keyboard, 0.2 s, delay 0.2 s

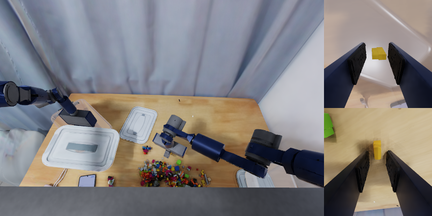R 63 803 349, 14 95 27, -88 0 47, 25. L -405 779 448, 10 99 -2, 98 -10 -19, 33. Base. Camera 824, 1 78 62, 100 -1 0

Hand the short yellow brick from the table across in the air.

R> x23 L> a2 r35 w4
